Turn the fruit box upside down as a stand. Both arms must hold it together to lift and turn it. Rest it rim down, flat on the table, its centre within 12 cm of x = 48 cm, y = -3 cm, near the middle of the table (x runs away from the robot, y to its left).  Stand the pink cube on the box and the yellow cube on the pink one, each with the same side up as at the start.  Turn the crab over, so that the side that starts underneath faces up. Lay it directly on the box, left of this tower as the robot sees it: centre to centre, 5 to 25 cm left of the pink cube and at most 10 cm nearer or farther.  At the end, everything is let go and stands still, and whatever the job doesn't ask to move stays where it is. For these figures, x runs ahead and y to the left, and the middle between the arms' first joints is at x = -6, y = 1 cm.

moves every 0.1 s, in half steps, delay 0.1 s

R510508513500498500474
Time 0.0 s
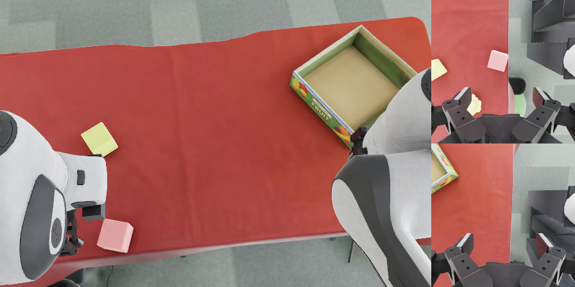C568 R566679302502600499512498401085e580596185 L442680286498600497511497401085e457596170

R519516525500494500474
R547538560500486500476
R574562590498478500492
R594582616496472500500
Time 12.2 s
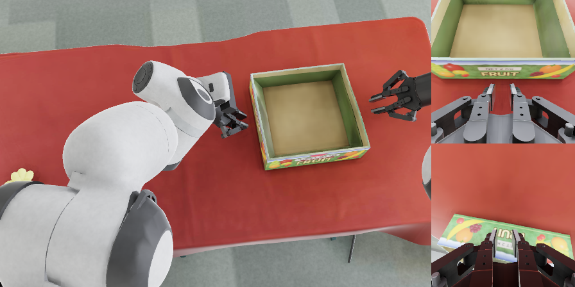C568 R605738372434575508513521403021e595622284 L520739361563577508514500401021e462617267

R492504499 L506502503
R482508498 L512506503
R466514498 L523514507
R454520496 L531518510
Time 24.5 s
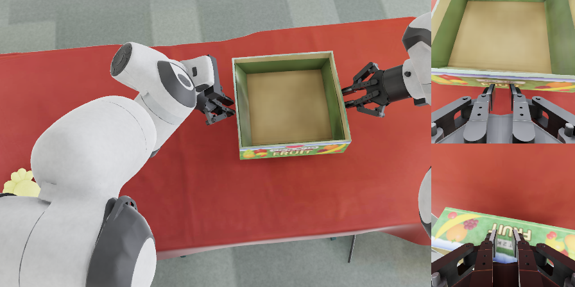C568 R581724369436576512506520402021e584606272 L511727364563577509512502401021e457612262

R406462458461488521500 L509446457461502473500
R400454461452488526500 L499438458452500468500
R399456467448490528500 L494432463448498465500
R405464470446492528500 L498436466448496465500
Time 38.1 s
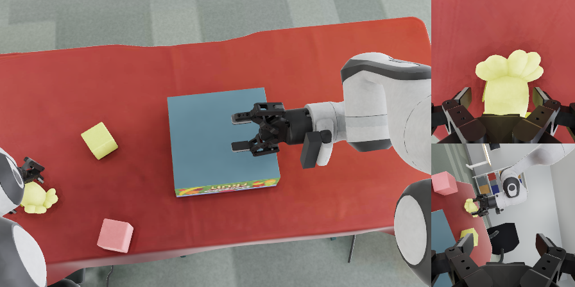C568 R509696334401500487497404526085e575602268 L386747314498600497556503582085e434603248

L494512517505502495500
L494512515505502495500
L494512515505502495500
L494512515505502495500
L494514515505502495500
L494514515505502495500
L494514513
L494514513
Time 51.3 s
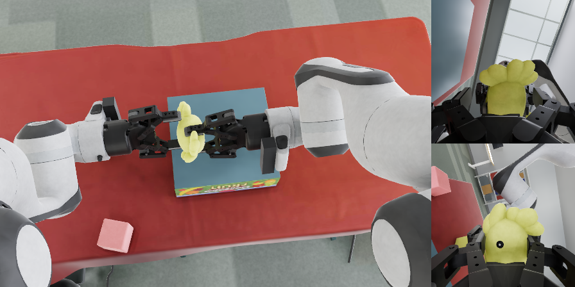C568 R488698331401504487493403525049e568602266 L483700337599502513498403526085e433606253

R501516522544492441490 L407518436511506544500
R501508524549488431490 L435520421513508558500
R501506526551484428490 L454524412515508570500
R501508526547482427490 L462524403517510577500
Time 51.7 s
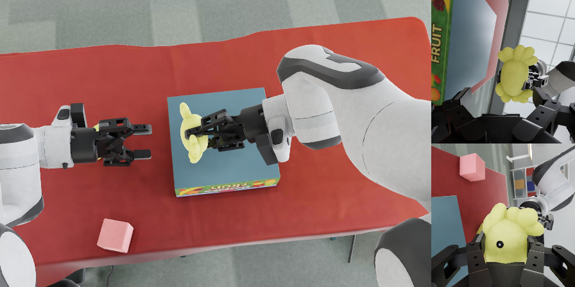C568 R490705334410541486458409500049e566598259 L467706331596526512524405520085e433602245

R501512526543480427490 L464526397516512579500
R501518528541478428490 L463526393514514578500
R500522530537474428490 L459530392515516576500
R500524530535472428490 L457532394513518576500
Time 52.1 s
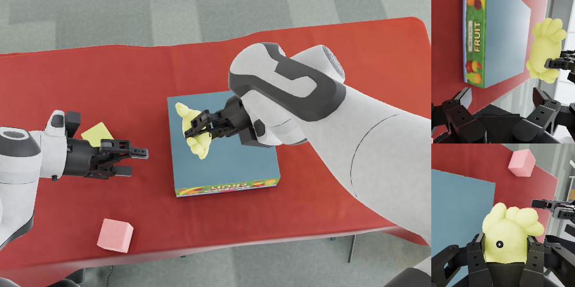C568 R492708337433573489431432476049e563595252 L461711321581558509556418512085e441594233

R498526532531470427490 L457534394511520576500
R498526534527468429490 L458536396507520575500
R496532536523468430490 L458536398503520575500
R497538540519470432490 L458534398501520575500
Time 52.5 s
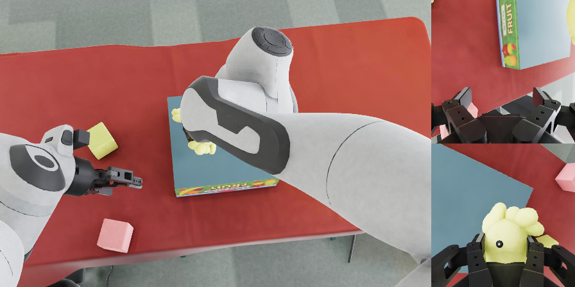C568 R494711340470595494418471452048e559595251 L453718309554584506584446499085e449589219

R494554533513478447490 L458534400499522574500
R493564527505486460490 L456534400499522572500
R493572521501494478460 L462540413498518562500
R498574518498500488460 L465546423498514552500
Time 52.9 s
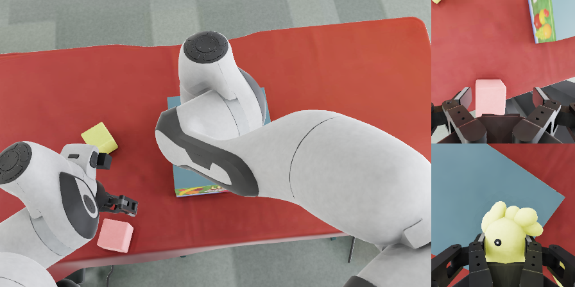C568 R494718343497600500421498439044e553599255 L447724298519598501597481486085e456588209

R496564514499502494460 L471544442498506532500
R494552513 L475538459498500518500
R490538513 L477524471499496510500
R489528511 L482516480497496506500
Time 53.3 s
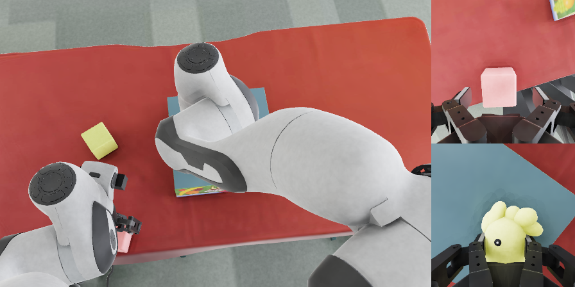C568 R495728344501600499422500438044e550602260 L445729291503600501598498480085e459588207

R489518511 L488512484498494504500
R489518509 L490510485498494504500
R489516509502504500533 L490510485498494504500
R491516509502504500533 L490510485496496503500
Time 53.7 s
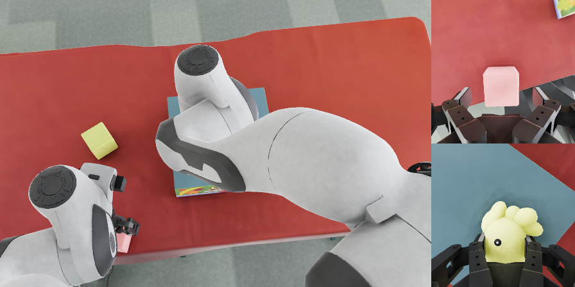C568 R495729344501600499422500437044e549603261 L444729291502600501598499480085e459588207

R491516507500504500533 L490510485496496503500
R491516507500504500524 L490510485496494501500
R491494507500504500511 L490510485496494501500
R489472509 L492510485496494501500
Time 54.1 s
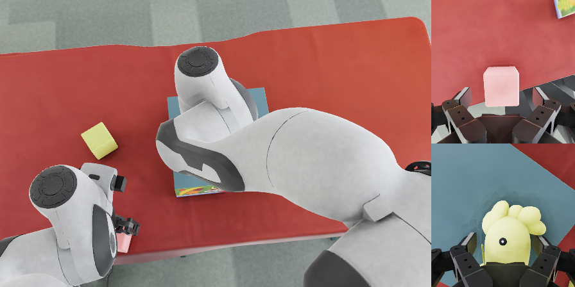C568 R495730344501600499422500438076e549603261 L444729291501600501598499479085e459588207

R493424507 L492510485496494501500
R498380502 L492510485496494501500
R533364490500504500509 L492510485496494501500
R565366480500504500509 L492510485496494501500
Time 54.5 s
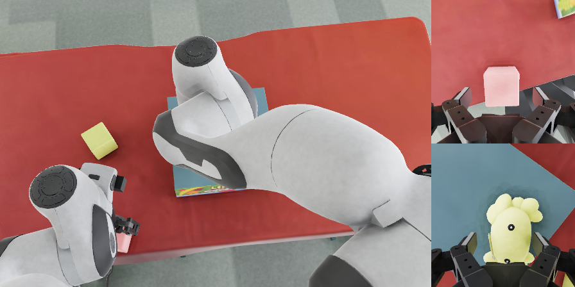C568 R495722346500600500422500438077e551601258 L444729291501600501598499480085e459588207

R613396464500504500508 L492510485
R649428452 L496508487
R673450441 L499506492
R679458436 L500502496
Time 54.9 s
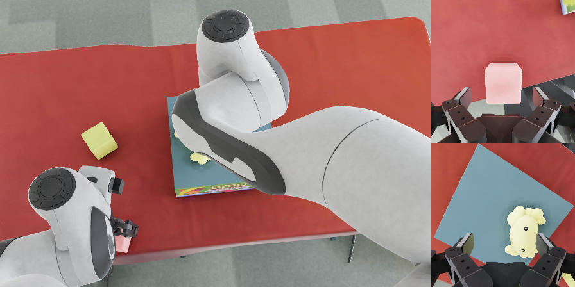C568 R513705344500600501421501439085e562593246 L443731289501600500598499482085e459588207

R676456433
R670452432
R665450434
R663450436
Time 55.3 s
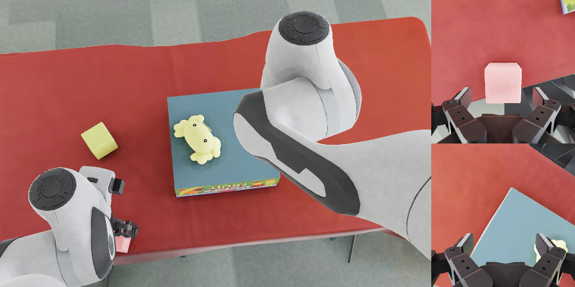C568 R536700338501600500420501440085e572589235 L443731289501600500598499482085e459588207

R659452437
R652454440
R617464450
R582474460
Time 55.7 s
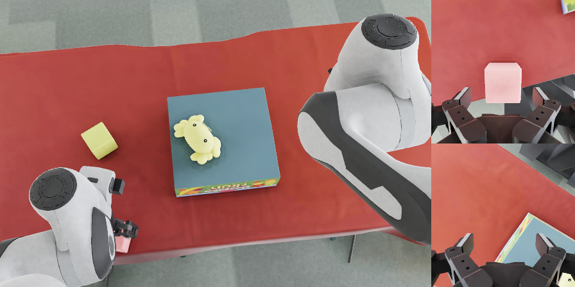C568 R561694332501600500420501440085e580588222 L443731289501600500598499482085e459588207

R540484471
R513494479
R500498486
R498498488
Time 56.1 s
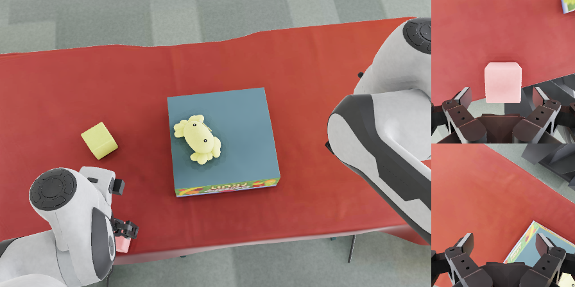C568 R569691329500600500420500440085e583588216 L443731289501600500598499482085e459588207

R497498490
R497496490
R497496492
R499496492
R499496492
R497496492
R497496492
R499496492
R497496492
R497496492
R499496492
R499496492
R497496492
R497496492
R499496492
R497496492
R497496492
R497496492
R497496492
R499496492
R497496492
R497496492
R497496492
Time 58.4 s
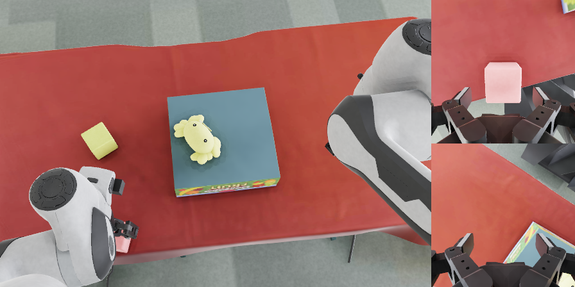C568 R569691328500600500420500440085e583588216 L443731289501600499598499482085e459588208

R497496494
R497496494 L500510500
R497496494 L500522500
R497496494 L500550504
R497496494 L499576508
R499496494 L500592514
R499496494 L504600517
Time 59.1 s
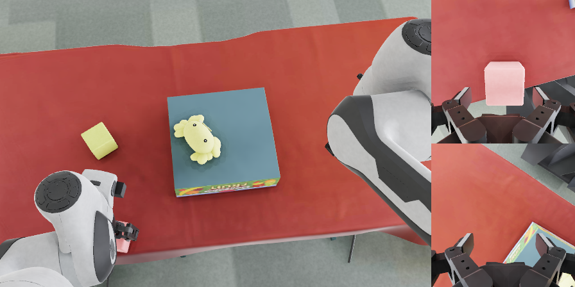C568 R569691328500600500421500439085e583588216 L442735289499600499598501481085e457588212

R500498496 L506582517502496496500
L508562519503496494500
L505536521503496494460
L500516520504498497460
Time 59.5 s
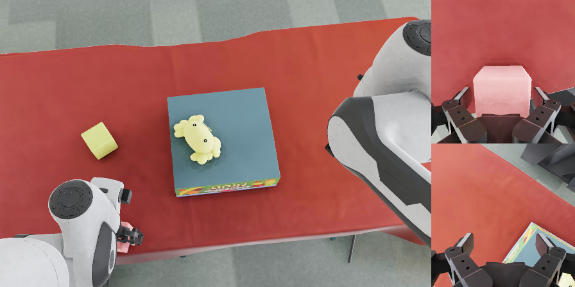C568 R569691328500600500421500439085e584588215 L443748288500600498598500482084e449591226

L496504518504498499460
L494500515504498500460
L494500513504500500460
L494500513504500499460
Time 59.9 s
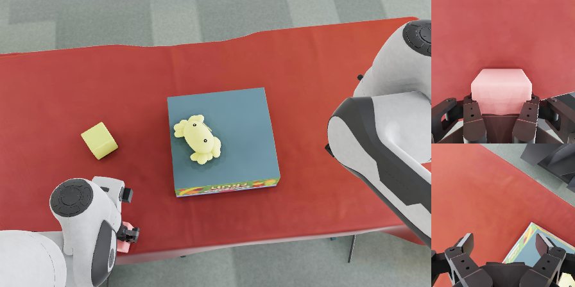C568 R569691327500600500421500439085e584588215 L443748289500600498598500482048e447591229

L495482509504498499460
L495466507504498499460
L505424511504504499490
L515384512504512500490
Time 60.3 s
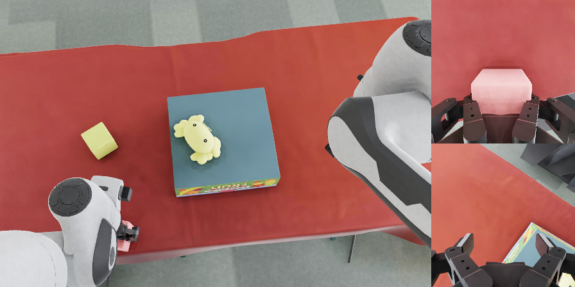C568 R569691327500600500421500439085e584588215 L444747290501600498599498484048e449591227

L544362536504526502490
L574354557508540503490
L605364578508550501490
L626378588506556499490
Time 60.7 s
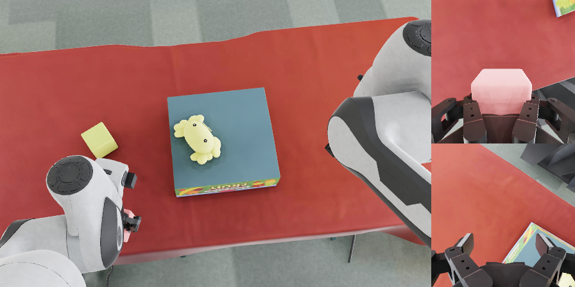C568 R569691327500600500421500439085e584588215 L450728296498600498595501469048e458588212

L633394595503558494490
L633402599501560492490
L630416603499562492490
L630428607499562494490
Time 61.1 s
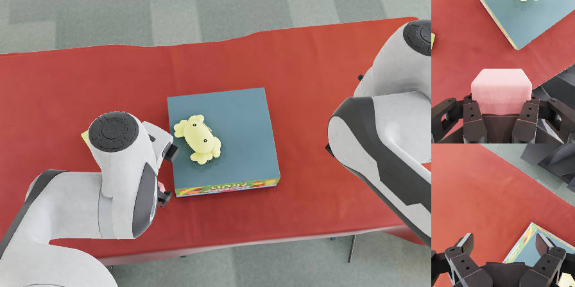C568 R569691327500600500421500439085e584588215 L466714308497600500584502447048e462588208

L637458614497562494490
L647482619495562493490
L652502624493564493490
L656514626493564491490
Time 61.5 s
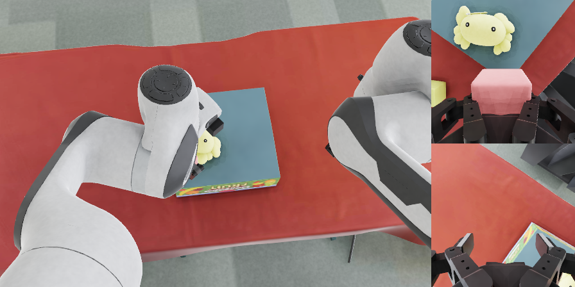C568 R569691327500600500421500439085e584588215 L484704322496600503565505424048e460589217

L658520626491564491490
L656522626491562491490
L639546614493562493490
L623570600493560493490
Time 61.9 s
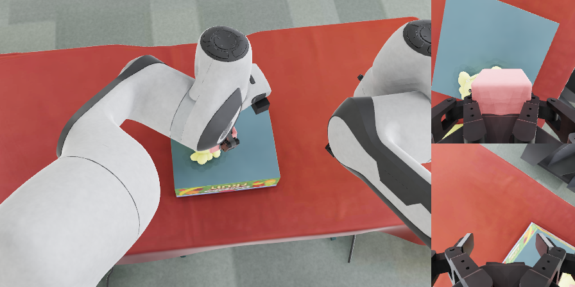C568 R569691327500600500421500439085e584588215 L505705339497600502539503408048e457596239

L590598572495550495490
L561614548494540497490
L535594528494528497490
L524564521499518496490
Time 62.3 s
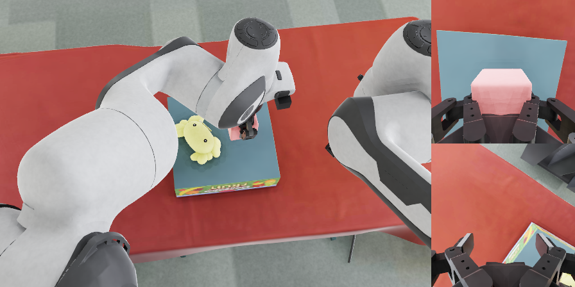C568 R569691327500600500421500439085e584588215 L517720348499600499517499401048e457607257

L518530516500512496490
L516508514504510499490
L515500512504508499490
L515500510504508499490
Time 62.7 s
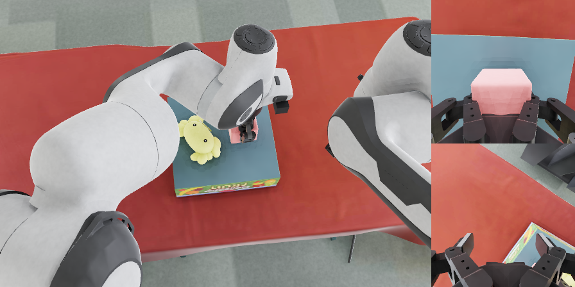C568 R569691327500600500421500439085e584588215 L518723349500600498515498401048e457610261

L515502508504508499490
L513502506502508498490
L513504506502508498490
L513504506502508498490
L513504506502508498490
L513504506502508498490
L513504506502508498490
L513502506502506498490
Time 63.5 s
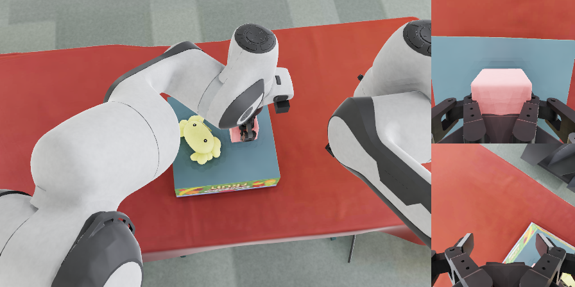C568 R569691327500600500421500439085e584588215 L518723350499600499513499401048e457610261

L512502503
L508502503
L504502502
hold
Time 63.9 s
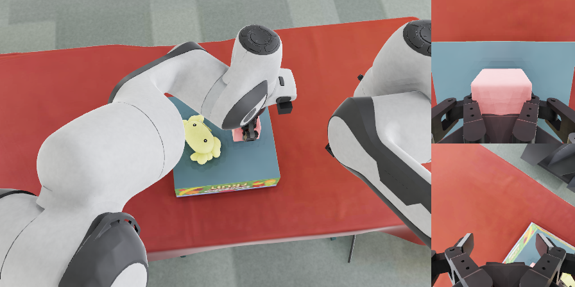C568 R569691327500600500421500439085e584588215 L519723350499600500511500401048e458610261

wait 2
L504502500
L504502499
L504502499
L504502499
L504506499
L504510499
L506520501
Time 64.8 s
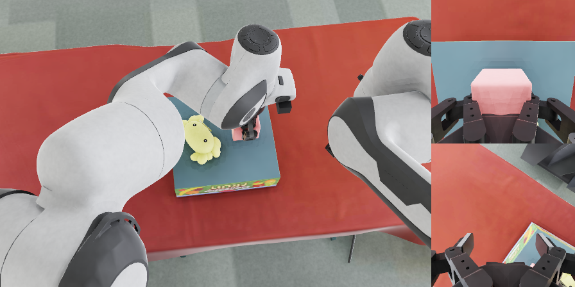C568 R569691327500600500421500439085e584588215 L519724351499600500511500401048e458611261

L506530503
L508536503
L507538505
L505528505
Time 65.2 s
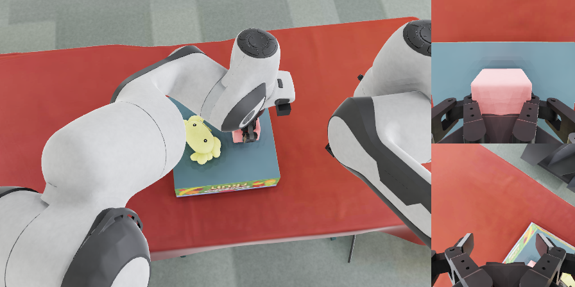C568 R569691327500600500421500439085e584588215 L519727350500600500511500401048e459612262

L503520506
L501508506502500500530
L501504506502500500530
L501506504502500502530
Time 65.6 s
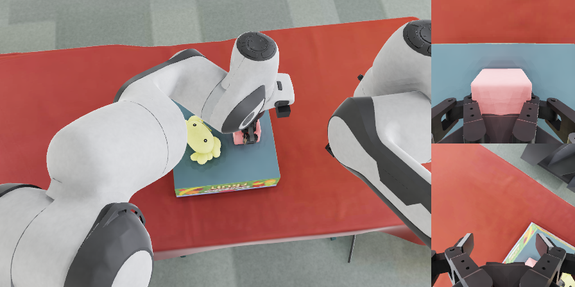C568 R569691327500600500421500439085e584588215 L520729351501600499511499401052e459613264

L500506504502500502523
L500488504502500502518
L500468504502500502507
L490426503502498502507
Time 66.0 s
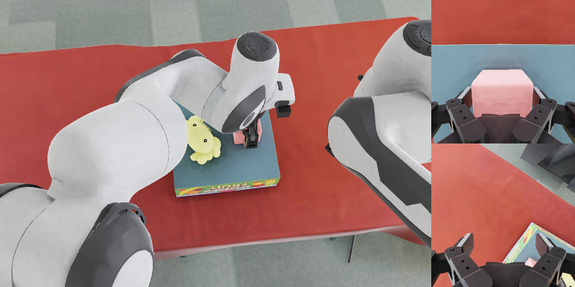C568 R569691327500600500421500439085e584588215 L520729351501600500511499401082e459613263

L480388498
L435386488498490502500
L394398481496484501500
L346436477496478503500
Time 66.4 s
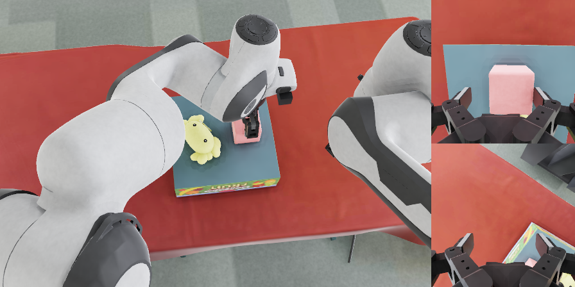C568 R569691327500600500421500439085e584588215 L518718354501600502514502401085e458610260

L318472469496474503500
L307498462494472501500
L309508460494470501500
L317510463498470500500
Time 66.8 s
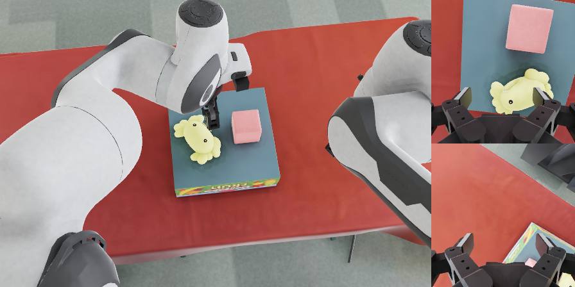C568 R569691327500600500421500439085e584588215 L489712355500600500528500404085e451603252

L323508466500470500500
L329514467500470500500
L331520467500470500500
L336534470500472500500
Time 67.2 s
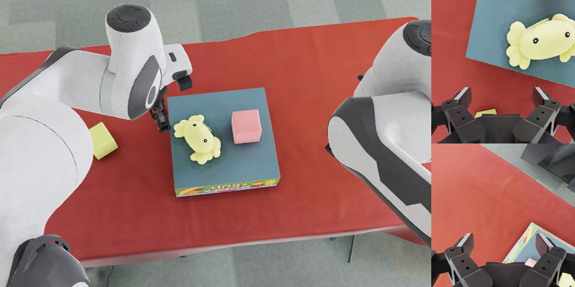C568 R569691327500600500421500439085e584588215 L461715354500600500542500409085e445601248

L340546472500472498500
L350556473498472498500
L358564476499472496500
L397568483499478496500
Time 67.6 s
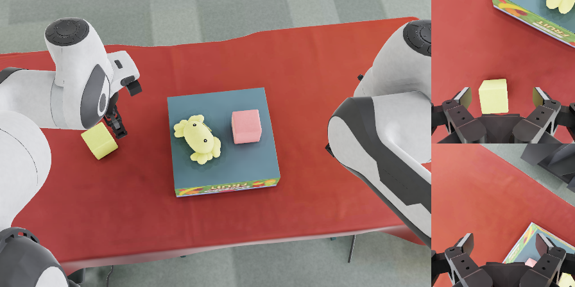C568 R569691327500600500421500439085e584588215 L435722351498600500555501416085e439601248

L433570490499484496500
L473554493499492496500
L497536496
L504516497
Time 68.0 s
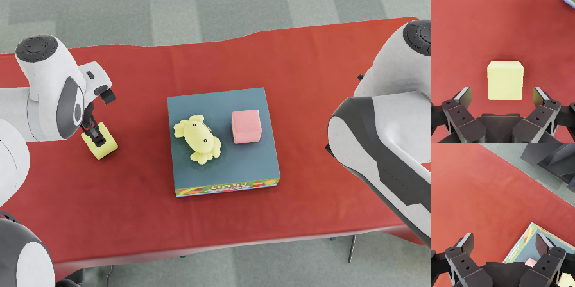C568 R569691327500600500421500439085e584588215 L427731350500600499560500420085e435604251

L504502499
L502498498
L502498498
L502498496
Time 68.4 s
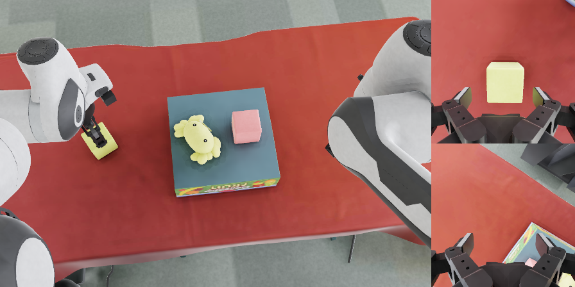C568 R569691327500600500421500439085e584588215 L427731350500600500560500420085e435605251

L502500496
L503500494
L503500494
L503500494
L503500494
L503500494
L503500494
L501500494
L499500494
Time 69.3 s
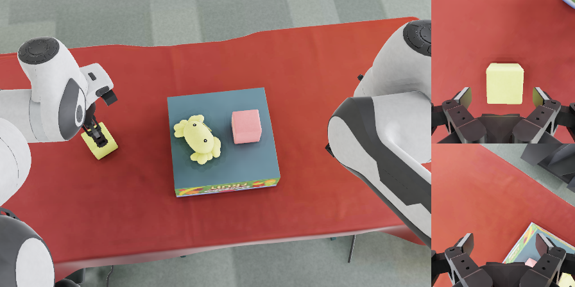C568 R569691327500600500421500439085e584588215 L427731351500600500559500420085e435605251

L499500494
L499502494
L499500496
hold
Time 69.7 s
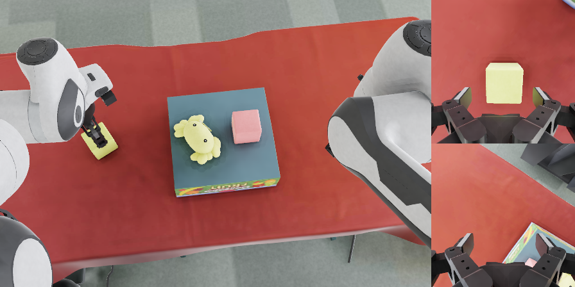C568 R569691327500600500421500439085e584588215 L427731350501600499560499420085e434605251

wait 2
L500508498
L500520498
L502548500500502502500
L501574506
L498590514
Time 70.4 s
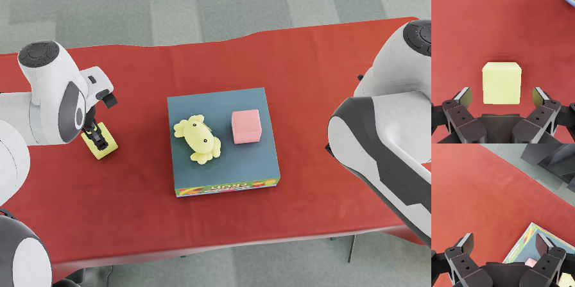C568 R569691327500600500421500439085e584588215 L427734349501600499559499419085e433606253

L498598518
L496580520
L495558522
L495530524503502504460
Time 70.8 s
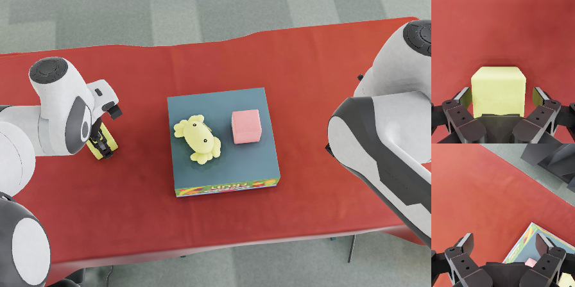C568 R569691327500600500421500439085e584588215 L428747348502600498559497419085e431610257

L493512523503502504460
L494502519503502504460
L494502517501500504460
L494502515501500504460
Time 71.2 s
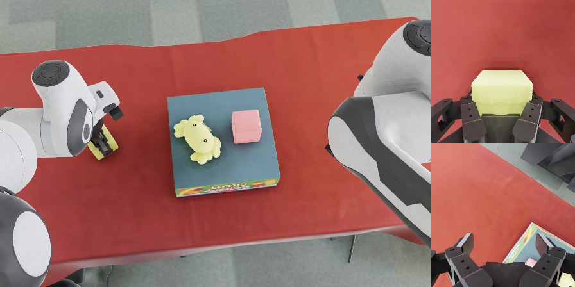C568 R569691327500600500421500439085e584588215 L428748349502600499559498419051e430612259

L494504513501500504460
L495486511501500504460
L495470509501500504460
L507426505501502504490
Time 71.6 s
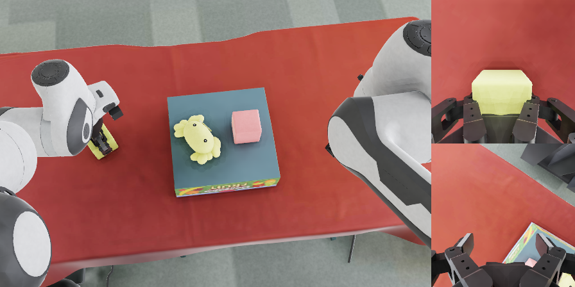C568 R569691327500600500421500439085e584588215 L428748350502600500559498419048e431611258

L520386498500504504490
L557360493498512504490
L592352487498516502490
L623358485498522500490
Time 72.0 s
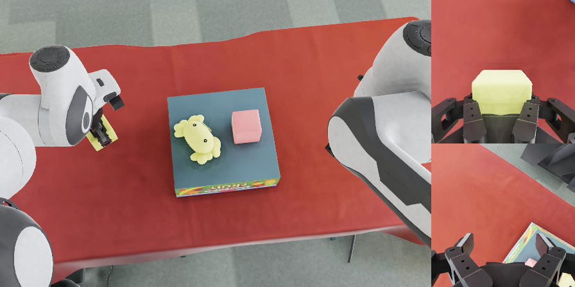C568 R569691327500600500421500439085e584588215 L433732352500600501556501417048e435606252

L639372483498526500490
L645388484498528500490
L647398486498528498490
L651420488496528498490
